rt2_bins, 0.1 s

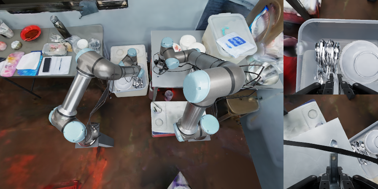R 487 -182 66, -1 0 -100, 48 88 0, 18. L 630 49 -185, 0 0 -100, -9 100 0, 11. Camera -142 7 1076, 38 -1 -92, -6 -100 -1

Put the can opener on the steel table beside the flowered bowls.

0 129 129 129 128 129 133 254 128 128 128 128 128 128 221
